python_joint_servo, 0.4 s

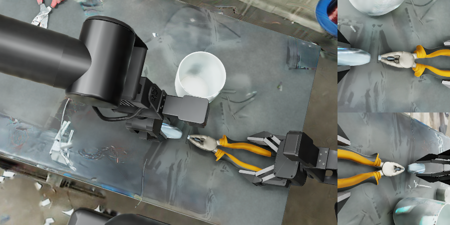R joints -5 -49 24 -115 -8 24 66, 347 -136 24, -2 74 -67, 100 2 -1, 68. L joints 89 139 71 -122 73 54 -6, 342 61 34, 2 -34 -94, -100 -9 0, 26. Camera 148 50 860, 27 1 -96, 31 -95 8
right.servo_j([-0.085, -0.859, 0.418, -2.011, -0.145, 0.422, 1.156])
right.gripper.move(0.068)
left.servo_j([1.549, 2.419, 1.235, -2.124, 1.274, 0.942, -0.100])
left.gripper.move(0.026)

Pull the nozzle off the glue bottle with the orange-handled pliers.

right.servo_j([-0.086, -0.861, 0.412, -2.013, -0.148, 0.418, 1.157])
right.gripper.move(0.030)
left.servo_j([1.530, 2.347, 1.205, -2.158, 1.213, 0.925, -0.148])
left.gripper.move(0.000)
